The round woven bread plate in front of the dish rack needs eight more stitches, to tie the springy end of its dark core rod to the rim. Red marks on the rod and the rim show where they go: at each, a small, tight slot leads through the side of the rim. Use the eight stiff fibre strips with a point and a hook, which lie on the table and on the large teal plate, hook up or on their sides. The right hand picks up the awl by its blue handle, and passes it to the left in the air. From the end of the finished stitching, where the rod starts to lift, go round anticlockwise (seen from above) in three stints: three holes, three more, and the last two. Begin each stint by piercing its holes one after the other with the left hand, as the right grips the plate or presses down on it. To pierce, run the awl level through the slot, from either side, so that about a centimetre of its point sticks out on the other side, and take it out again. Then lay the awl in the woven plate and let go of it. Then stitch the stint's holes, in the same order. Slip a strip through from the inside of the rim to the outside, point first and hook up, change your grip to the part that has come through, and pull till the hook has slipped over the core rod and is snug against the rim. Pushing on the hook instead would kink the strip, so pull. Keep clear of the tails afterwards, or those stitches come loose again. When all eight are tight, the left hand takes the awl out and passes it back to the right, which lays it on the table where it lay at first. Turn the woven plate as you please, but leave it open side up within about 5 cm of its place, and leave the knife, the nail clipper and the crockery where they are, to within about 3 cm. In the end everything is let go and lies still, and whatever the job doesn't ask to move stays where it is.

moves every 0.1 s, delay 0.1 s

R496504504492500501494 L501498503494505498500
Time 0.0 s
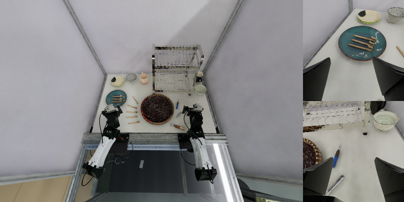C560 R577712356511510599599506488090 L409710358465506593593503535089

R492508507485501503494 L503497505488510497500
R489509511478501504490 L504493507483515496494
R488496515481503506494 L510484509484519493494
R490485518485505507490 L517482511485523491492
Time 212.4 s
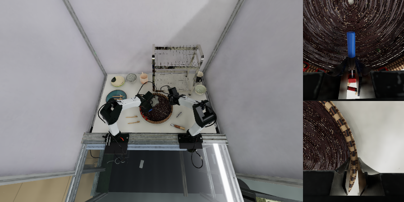C560 R542736378493585552598498518014 L485736358531594514545499411013

R502503496 L520495510505501492490
R502503496 L521494511505501492490
R502503496 L520494511504501493490
R502503496 L520495510503501495490
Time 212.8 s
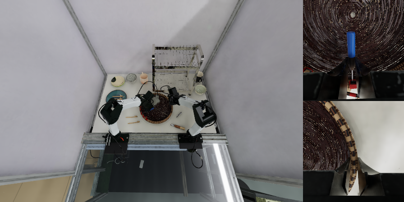C560 R542736378493585552598498518014 L489736360536592517545499411013

R502503496 L517496507502501497490
R502503496 L513497504
R502503496 L513501496499496501490
R502503496 L515506491497492504490
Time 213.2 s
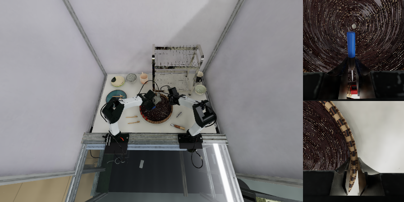C560 R542736378493585552598498518014 L493735363539590518545499411013

R502503496 L513506492498493504490
R502503496 L508508491497491506490
R502503496 L502508492497490508490
R502503496 L500506494498490507490
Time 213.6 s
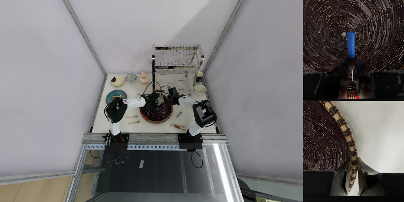C560 R542736378493585552598498518014 L499737359536592517550496413013

R502503496 L499507496499492507490
R502503496 L496508495500495506490
R502503496 L495506497500497505490
R502503496 L495507499501498504490
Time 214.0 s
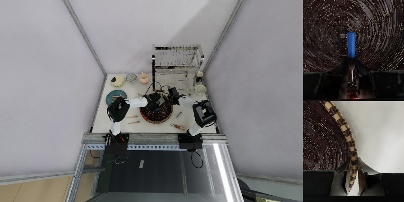C560 R542736378493585552598498518014 L500739359533593517554496416013

R502503496 L495507499501498504490
R502503496 L495509500501498504490
R502503496 L496511500502499504490
R502503496 L496509500502499503490
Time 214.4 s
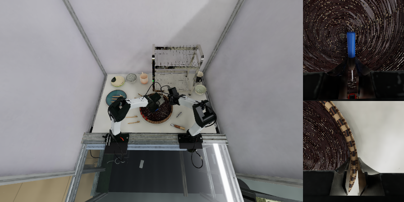C560 R542736378493585552598498518014 L500741358531594517556496417013

R502503496 L497506500502500502490
R502503496 L496505499502500503490
R502503496 L495505498502500503490
R502503496 L494505498501500503490
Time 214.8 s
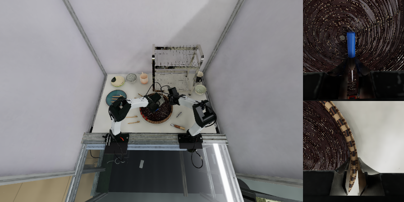C560 R542736378493585552598498518014 L500741359532593518556497417013

R502503496 L494505498501500503490
R502503496 L494505498501500503490
R502503496 L495505498501500503490
R502503496 L495504498
R502503496 L495504498
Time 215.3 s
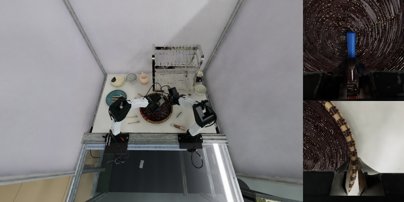C560 R542736378493585552598498518014 L500742359531593519556499417013

R502503496 L495503497
R502503496 L495503497
R502503496 L496502498499500502514
R502503496 L498501499499500502505
R502503496 L499501499499500502521
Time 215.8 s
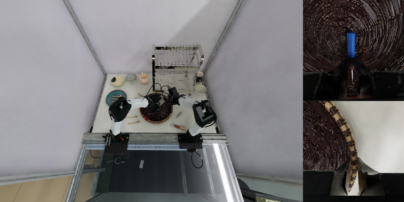C560 R542736378493585552598498518014 L500742360530593520556500417017

R502503496 L502500498498500501513
R502503496 L502491497497501500512
R502503496 L503483495496501500500
R502503496 L503473495496501499500
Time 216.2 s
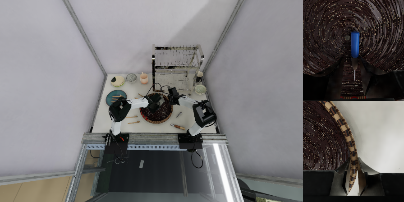C560 R542736378493585552598498518014 L499742360527594522557503418034

R502503496 L504464497497501498500
R502503496 L498457496498504497500
R502503496 L489451494499508497500
R502503496 L478450491499514497500
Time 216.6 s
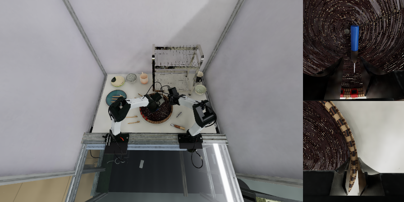C560 R542736378493585552598498518014 L496737358524595519555502417034

R502503496 L470452490499519497500
R502503496 L471464492498517498500
R502503496 L465473488497519500500
R502503496 L463477484496521501500
